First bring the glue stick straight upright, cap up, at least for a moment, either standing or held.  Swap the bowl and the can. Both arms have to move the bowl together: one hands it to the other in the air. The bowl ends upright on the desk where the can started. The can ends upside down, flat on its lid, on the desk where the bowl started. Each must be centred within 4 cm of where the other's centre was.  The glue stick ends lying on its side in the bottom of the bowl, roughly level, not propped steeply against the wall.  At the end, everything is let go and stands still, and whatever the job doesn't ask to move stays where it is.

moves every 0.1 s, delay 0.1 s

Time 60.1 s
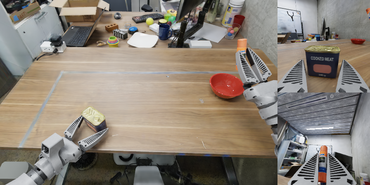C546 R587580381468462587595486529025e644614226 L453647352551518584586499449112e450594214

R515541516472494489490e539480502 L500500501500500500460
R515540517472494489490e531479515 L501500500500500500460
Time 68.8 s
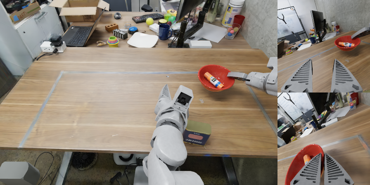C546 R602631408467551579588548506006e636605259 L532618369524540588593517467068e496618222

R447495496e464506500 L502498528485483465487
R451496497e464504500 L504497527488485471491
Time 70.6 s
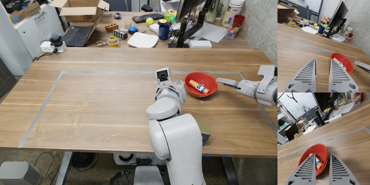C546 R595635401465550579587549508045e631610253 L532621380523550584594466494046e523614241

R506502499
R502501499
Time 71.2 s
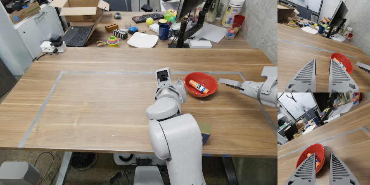C546 R597636400465550579587549507046e633610252 L532621380523550584594466494046e523614241

hold
hold
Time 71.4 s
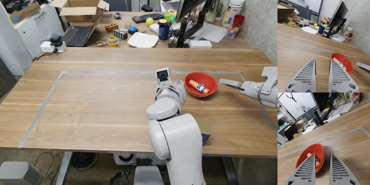C546 R597636400465550579587549507046e633610252 L532621380523550584594466494046e523614241

hold
R496506506
R493512513
R488514520
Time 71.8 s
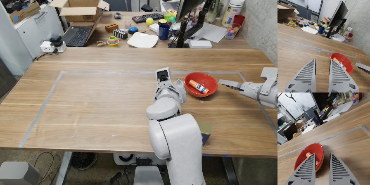C546 R597638401465551579587549507046e633610253 L532621380523550584594466494046e523614241

R487515524
R487513522
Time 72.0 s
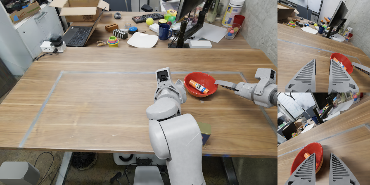C546 R595642405465551579587549507046e631609255 L532621380523550584594466494046e523614241

R489509520
R491505515
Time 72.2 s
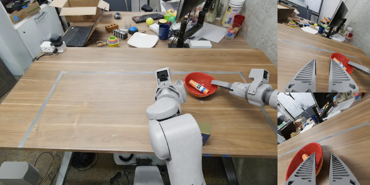C546 R593646409465551579587549507046e629608258 L532621380523550584594466494046e523614241

R493503512
R495500507501500500460
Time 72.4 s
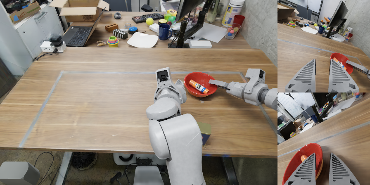C546 R592647411465551579587549507046e628607259 L532621380523550584594466494046e523614241

R497498503501500500460
R497498502501500499475
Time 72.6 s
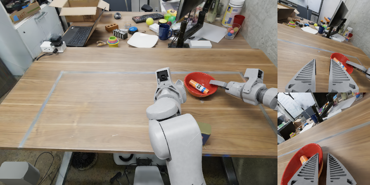C546 R591648412465551579587550507018e628606260 L532621380523550584594466494046e523614241

R498498502501500499491
R498498501501500499491
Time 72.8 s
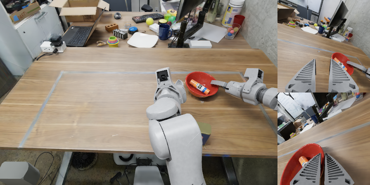C546 R591648412465550579587550507010e627606260 L532621380523550584594466494046e523614241

R498499501501500499491
R498499501
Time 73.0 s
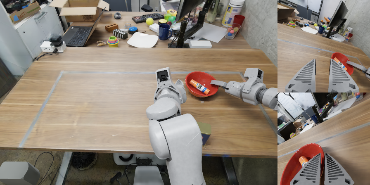C546 R591647413465550579587549507010e627606260 L532621380523550584594466494046e523614241

hold
hold
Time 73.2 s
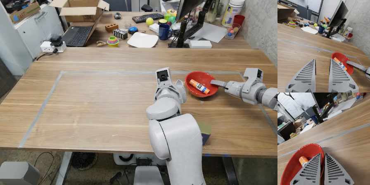C546 R591647413465550579587549507010e627606260 L532621380523550584594466494046e523614241

hold
R499496500 L500500503499499498500
R500492500 L500500505499498496500
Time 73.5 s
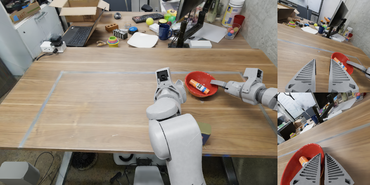C546 R591647413466550580587549507010e627606260 L531621380523550584594466494046e523614241

R499486499 L501500508498496494500
R500482500 L501500510497495492500
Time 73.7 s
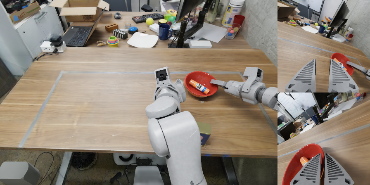C546 R591646412466550579587548507010e627606260 L532621381523550584593462497046e524613242

R498476501499500501491 L499501510496495492500
R495472500499501500491 L498502510496496493500
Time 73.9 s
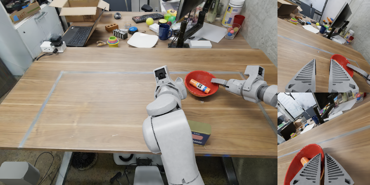C546 R591643412466551579587548507010e627606261 L532622383523550584590457501046e524613243

R486470497499501500492 L499501508497497495500
R478473494498501500492 L498500506497498496500
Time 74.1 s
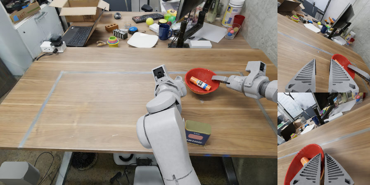C546 R589638412467553579588547505010e626605262 L533622385523550583588452504046e523613244

R474480493 L499500503e480503505
R473485492499501500492 L497501501e481503502
